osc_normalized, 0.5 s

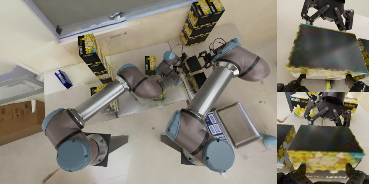R 666 -493 91, -16 66 -73, 96 29 5, 88. L 631 -393 78, 1 -67 -75, -94 -26 22, 88. Camera 83 1 1175, 29 4 -96, -1 -100 -4

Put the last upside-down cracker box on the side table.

[0.001, -0.002, -0.028, 0.000, 0.000, 0.000, -1.00, -0.003, 0.000, -0.028, 0.000, 0.000, 0.000, -1.00]
